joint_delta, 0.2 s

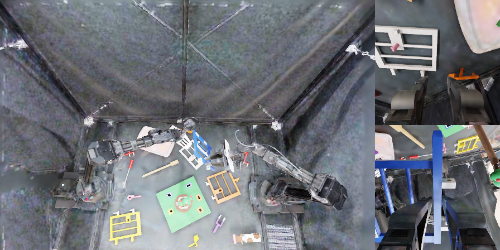R joints -36 -28 36 57 49 120, 94 -113 284, -17 84 -52, -97 -5 23, 12. L joints 29 26 -4 10 42 -24, 279 -13 86, 28 -33 -90, 70 71 -4, 31. Camera -197 -1 1249, 44 -2 -90, 2 -100 3

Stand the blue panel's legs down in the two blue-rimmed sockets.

R504499510501500498488 L498457492484556478501
